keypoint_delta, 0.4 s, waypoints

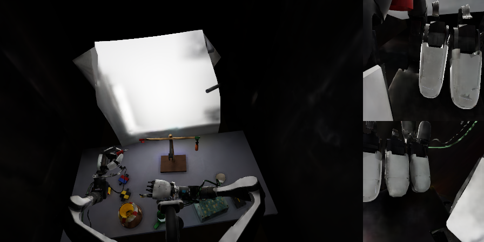R -188 1027 355, -59 67 -46, 79 60 -14, 73, tips 41 116 69, 42 16 77, 27 72 3, 40 72 -13, 54 69 -27. L -368 922 567, 77 -50 40, -46 0 89, 19, tips 30 -85 66, 28 -39 68, 28 -67 7, 43 -64 -4, 59 -60 -15. Camera 1175, -2 76 65, 100 3 0

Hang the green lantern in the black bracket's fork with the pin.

R542534505505500493503449438t500500500i500500500 L500500500509500483491500517t500500500i500500500
